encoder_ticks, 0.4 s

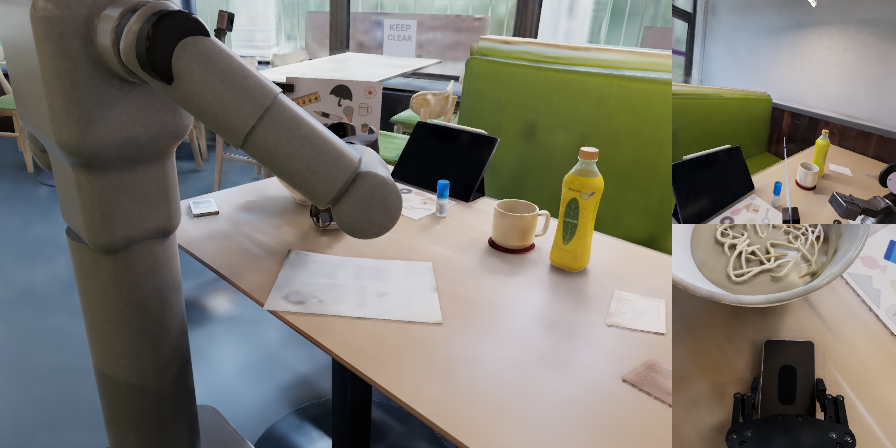R joints 41 37 -66 -98 49 45 2, 441 -4 26, 36 53 -76, 83 -55 1, 61. L joints 2 31 -9 -111 -40 30 -45, 460 174 272, 63 -78 -2, -76 -62 20, 2. Camera -290 -893 511, 58 70 -40, 77 -64 0
2511,2469,1298,937,2608,2564,2072,61,2067,2396,1942,790,1587,2391,1536,2

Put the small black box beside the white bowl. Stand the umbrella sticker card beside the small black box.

2510,2467,1296,943,2608,2557,2078,44,2067,2396,1943,790,1587,2391,1535,0
